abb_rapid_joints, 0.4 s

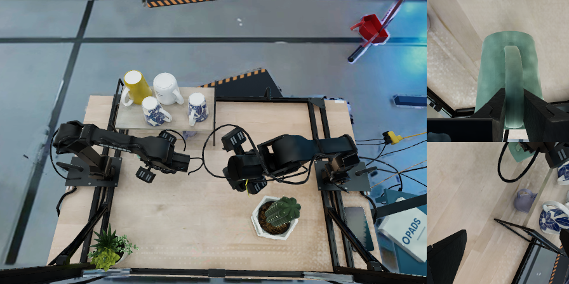R joints 15 111 132 -86 27 -28, -34 -37 320, 34 47 -81, 68 47 56, 80. L joints -5 92 72 -85 -20 18, 40 237 142, 37 22 -90, -85 47 -23, 11. Camera -288 16 1037, 40 0 -92, 2 -100 0
T_ROB_R: MoveAbsJ [15.2,111.4,132.4,-85.9,26.8,-28.5], vmax, fine, tool0;
T_ROB_R: g_MoveTo 79.5;
T_ROB_L: MoveAbsJ [-4.9,92.1,72.0,-84.8,-20.2,18.4], vmax, fine, tool0;
T_ROB_L: g_MoveTo 11.2;

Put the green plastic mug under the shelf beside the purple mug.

T_ROB_R: g_MoveTo 79.6;
T_ROB_L: MoveAbsJ [-12.5,90.6,66.8,-85.7,-27.5,26.4], vmax, fine, tool0;
T_ROB_L: g_MoveTo 0.0;
